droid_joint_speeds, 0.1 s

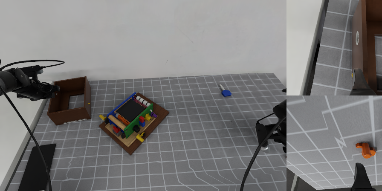R joints -8 100 -42 -40 46 -53, 224 -441 60, -15 -48 -87, 96 -28 -1, 31. L joints 19 113 -74 -6 28 9, 452 448 110, 48 9 -87, 20 -98 1, 25. Camera 11 38 597, 66 2 -75, 0 -100 -3

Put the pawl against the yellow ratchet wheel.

[0.00, 0.00, 0.00, 0.00, 0.00, 0.00, 0.70, 0.00, 0.01, 0.01, 0.00, -0.01, 0.00, 0.76]
